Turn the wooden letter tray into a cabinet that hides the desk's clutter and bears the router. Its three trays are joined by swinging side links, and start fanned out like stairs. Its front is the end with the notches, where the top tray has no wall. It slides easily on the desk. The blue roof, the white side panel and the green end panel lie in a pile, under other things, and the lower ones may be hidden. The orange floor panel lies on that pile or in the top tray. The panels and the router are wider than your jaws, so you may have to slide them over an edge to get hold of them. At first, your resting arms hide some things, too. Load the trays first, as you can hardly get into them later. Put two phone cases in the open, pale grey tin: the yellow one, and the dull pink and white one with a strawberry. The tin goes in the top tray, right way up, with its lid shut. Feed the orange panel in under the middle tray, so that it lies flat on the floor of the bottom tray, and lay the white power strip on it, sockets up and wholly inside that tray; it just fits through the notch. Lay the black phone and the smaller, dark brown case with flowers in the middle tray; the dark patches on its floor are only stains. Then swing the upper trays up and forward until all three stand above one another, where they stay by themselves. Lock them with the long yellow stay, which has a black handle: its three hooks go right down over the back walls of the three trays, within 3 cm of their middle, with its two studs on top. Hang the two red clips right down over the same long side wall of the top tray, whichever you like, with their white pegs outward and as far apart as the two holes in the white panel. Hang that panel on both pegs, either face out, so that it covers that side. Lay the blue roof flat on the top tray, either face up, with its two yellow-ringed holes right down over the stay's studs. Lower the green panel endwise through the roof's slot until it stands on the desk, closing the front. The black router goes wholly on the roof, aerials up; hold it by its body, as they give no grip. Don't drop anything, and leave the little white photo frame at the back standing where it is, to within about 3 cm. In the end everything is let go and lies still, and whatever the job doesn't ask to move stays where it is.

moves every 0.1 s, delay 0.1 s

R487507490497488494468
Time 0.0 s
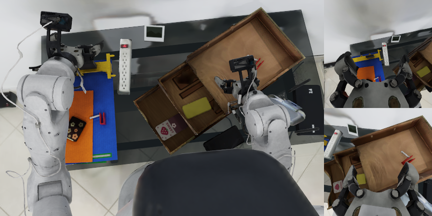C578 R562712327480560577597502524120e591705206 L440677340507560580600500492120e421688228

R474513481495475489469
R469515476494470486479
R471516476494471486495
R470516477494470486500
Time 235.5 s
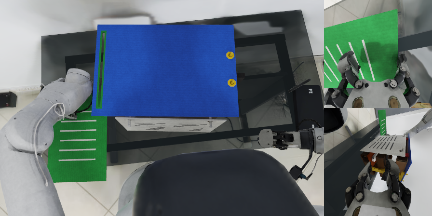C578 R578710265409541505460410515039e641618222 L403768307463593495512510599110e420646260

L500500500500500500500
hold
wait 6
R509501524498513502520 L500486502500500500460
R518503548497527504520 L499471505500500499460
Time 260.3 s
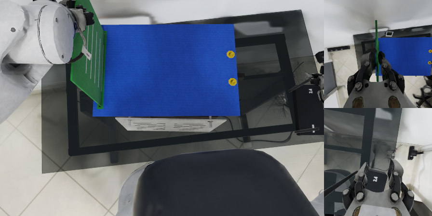C578 R656749339489582556597496524059e628674235 L454634333498578562600501502004e408583228

L502537498
L501536498
L501536498
L500537498
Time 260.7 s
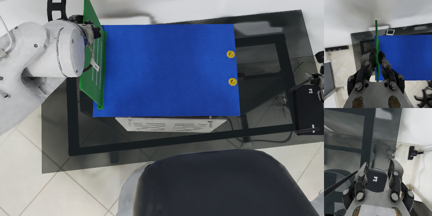C578 R656749339489582556597496524059e628674235 L454648333499578562600500501004e404589231

L500538497
L500538497
L501538498
L501536498
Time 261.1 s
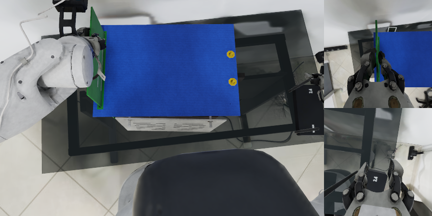C578 R656749339489582556597496524059e628674235 L454662333499578563600501501004e402594234

L500535497
L500529497
L500523498
L500517499
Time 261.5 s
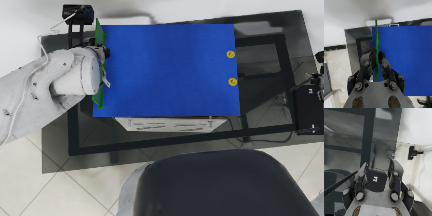C578 R656749339489582556597496524059e628674235 L454674333499578562600500501004e401599238

L500515499
L501514499e504498504
L501513499e505497504
L500507499
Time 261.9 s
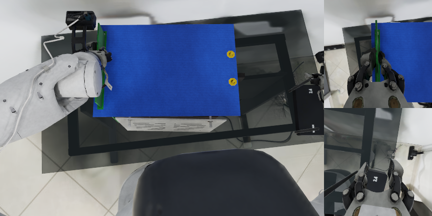C578 R656749339489582556597496524059e628674235 L454680332499579562600500502004e402601239

hold
hold
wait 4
L501500500500500500527
L501501500500500500527
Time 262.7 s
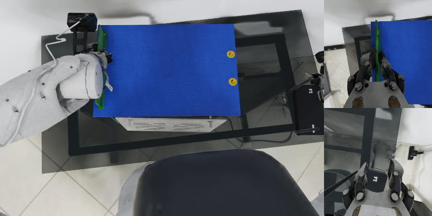C578 R656749339489582556597496524059e628674235 L454681332499579562600500501006e402600239

L500501500500500500520
hold
hold
hold
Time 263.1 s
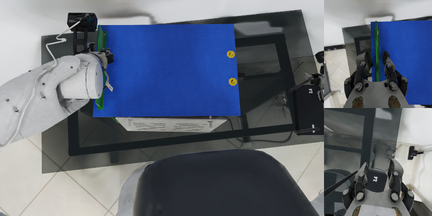C578 R656749339489582556597496524059e628674235 L454681332499579562600500501029e402599238

R500511499 L500485495
R499522498 L500470491
R497527497 L497460489
R497523498 L494460488
R499519499 L485466483
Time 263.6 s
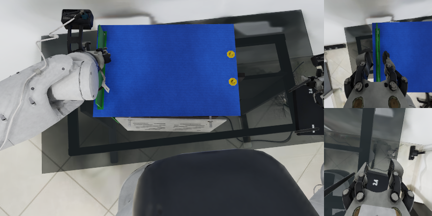C578 R656757339489582556597496524059e626676238 L454671328499579561600500501029e400596233

R499517500 L478471480
R500511497 L471477475
R500505494 L467478473
R501502491 L465482471500501500500
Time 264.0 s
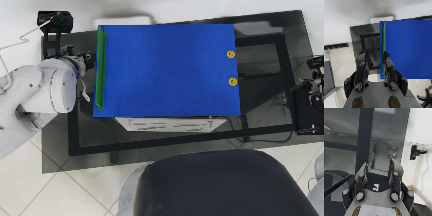C578 R656762338489582556597497524059e623677240 L445661319499579561600501501029e394595220

R502501489 L465483472
R503502484 L464490472501503499500
R503502481 L463495473501505499500
R504503476 L463503473500507499500
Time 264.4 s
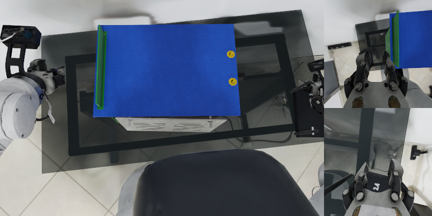C578 R656762335489581557597497524059e626677235 L430656307500579561600502497029e385607202

R504504472 L463506474501508498500
R504504471 L464508474501508497500
R503505472 L466507476501509497500e509581482
R503505473 L463505476501508498500e513551477
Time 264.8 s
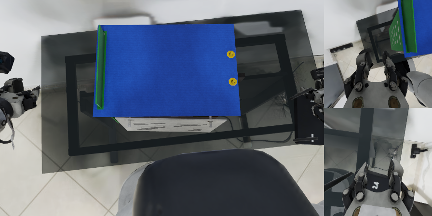C578 R657761327489581558597497523059e630676225 L415660296508579560599502483029e381640191

R503506474e504499478 L457509474500507499500
R502507473497499499500e503499479 L473506485500503498500
R501507473 L489502495
R501508480 Le498490493
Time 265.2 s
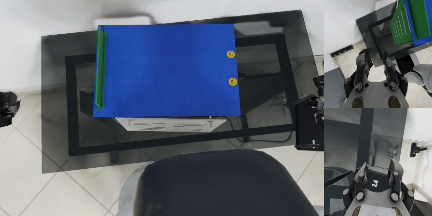C578 R658760321489580559597496523059e632674219 L404662288515579560597501475029e385654184

R500500500500500500500 L500500500
R500500500 L500500500500500500500
hold
R499502496
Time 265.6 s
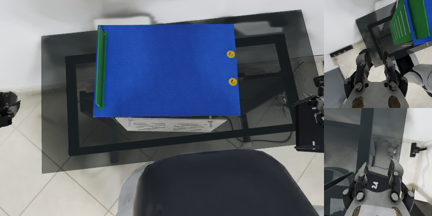C578 R658760320489580559597496523059e633674218 L404662288515579560597500475029e385652182

hold
Le501505503
Le501505503
hold
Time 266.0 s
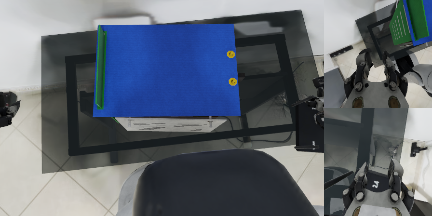C578 R658761320489580559597496523059e633674218 L404662288516578560597500475029e385653183

hold
hold
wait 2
R503490505
R506481510
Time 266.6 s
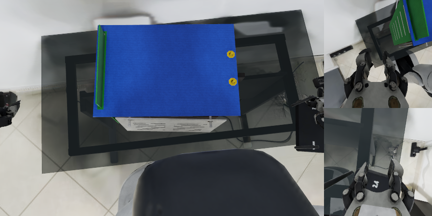C578 R658760320489580558597496523059e633674218 L404662288515578560597500475029e385653183

R513473507501502502500
R518470502502503505500
R522479480504511513500
R524490461506519521500
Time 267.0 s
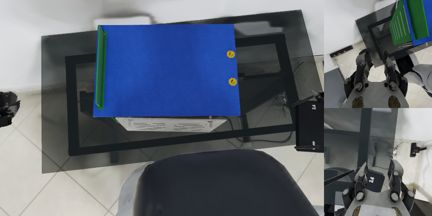C578 R664748321485577563599506516059e635670215 L404662288515578560597500475029e385653183

R520497449505522525500
R514495450505522526500e493507459
R504490449505520528500e489509454
R497485449506519529500
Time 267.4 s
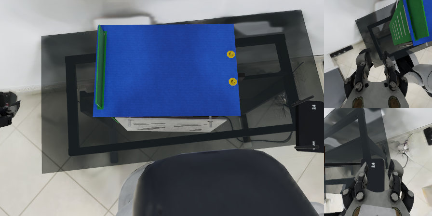C578 R669746304479566572592538491059e635670202 L404662288515578560597500475029e385653183

R491485444506518529500
R487487440506518529500
R485496433506519529500
R484502430507519529500
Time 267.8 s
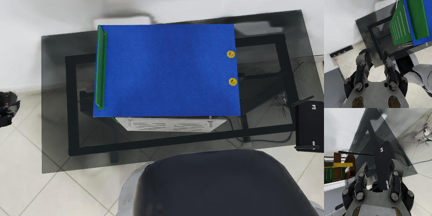C578 R665739279474547585558577475059e625673181 L404662288515578560597500475029e385653183

R483515430508520528500
R484524433508522527500
R480539446509524525500
R476549458511526523500
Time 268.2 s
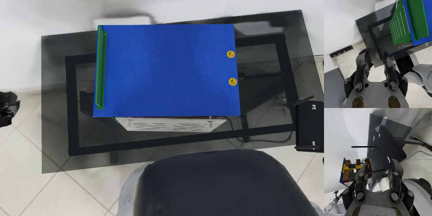C578 R660745256485530594521594473059e612678168 L404662288515578560597500475029e385653183

R478541487509518515500
R486529509505511508500
R496511515503504503500
R496505505
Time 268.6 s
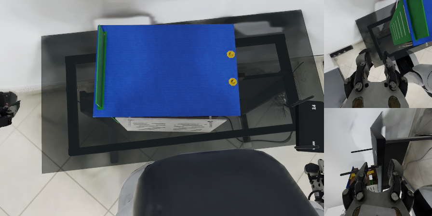C578 R653759252502519598498598481059e601687169 L404662288515578560597500475029e385653183

R499502500
hold
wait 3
R499503510
R499505519500501500500
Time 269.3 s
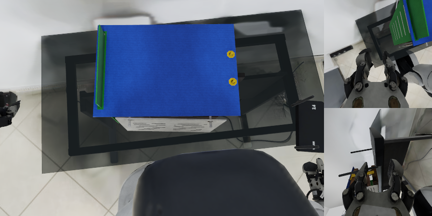C578 R653759252502520598497598480059e601688171 L404662288515578560597500475029e385653183

R499505524
R499504524
R501503522
R501504519
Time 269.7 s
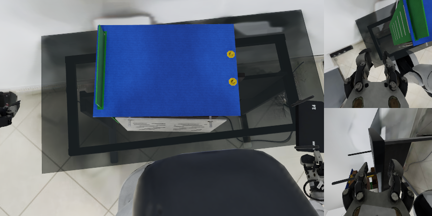C578 R653761261502519598497598481059e601690174 L404662288515578560597500475029e385653183

R501504515
R500503513
R501501507e497505506
R500501503e496504503
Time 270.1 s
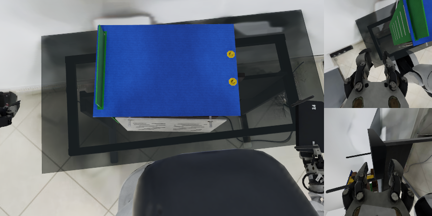C578 R653762266502520598497598480059e602692177 L404662288515578560597500475029e385653183

hold
hold
R500500499500501500460
R500500499500501500460
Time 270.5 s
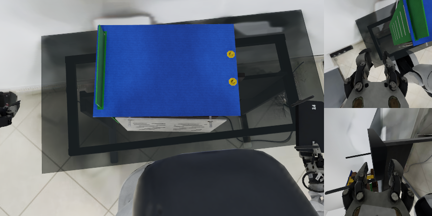C578 R653763267502519598497598481048e601693178 L404662288515578560597500475029e385653183

R500500500500500500460
R501501499500500500470
R500501499500500500470
R500501499500500500470
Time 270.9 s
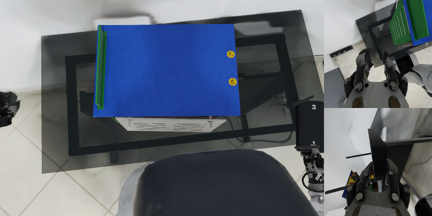C578 R653762267503519598497598481030e601693178 L404662288515578560597500475029e385653183

hold
hold
hold
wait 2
R500498499505500500490
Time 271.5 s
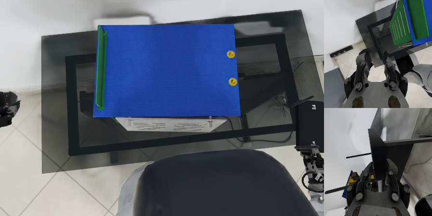C578 R653762267503518598497598482030e601693179 L404662288515578560597500475029e385653183

R500495499511500500490
R502492500514501499490
R504489503515502499490
R505482504510502499490
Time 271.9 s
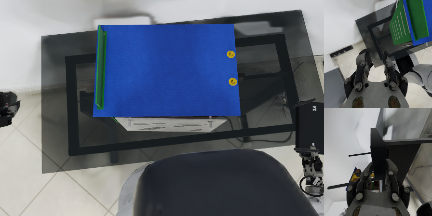C578 R652761265502505600497600496029e601696184 L404662288515578560597500475029e385653183

R504478504504501499490
R502483502
R501492500e494502497
R501497501e495503502
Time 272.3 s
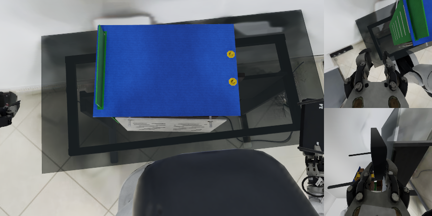C578 R653756266502500600498600500028e601696184 L404662288515578560597500475029e385653183

R503495502
R503495503
R503496502
R502496502
R502496503
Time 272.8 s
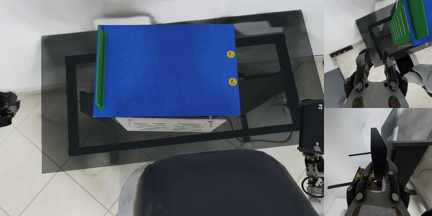C578 R653756266502500600497600500028e600697185 L404662288515578560597500475029e385653183

R502495503
R502495503
R502496502
R502497502
R502497502
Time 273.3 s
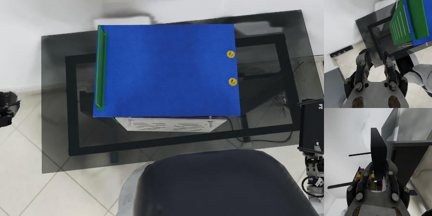C578 R653756266502499600497600501028e600697185 L404662288515578560597500475029e385653183

R502496502
R502496502
R502496502
R502496502
R502496502
R502496502
R501497502
